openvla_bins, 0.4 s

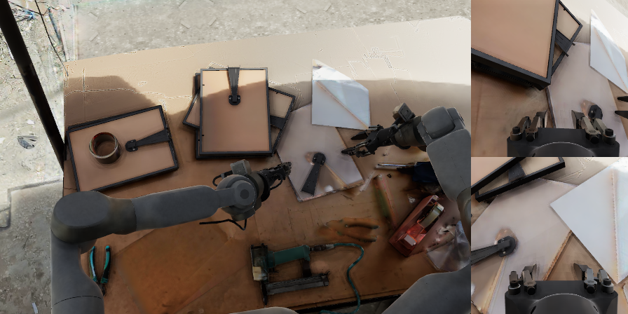R 342 -36 1298, -52 13 84, 59 -66 47, 63. L 140 26 1254, 46 -25 85, 80 -30 -52, 41. Camera 1207, 0 -37 -93

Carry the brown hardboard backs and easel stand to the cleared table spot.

123 143 126 132 128 124 177 129 131 136 128 128 128 115
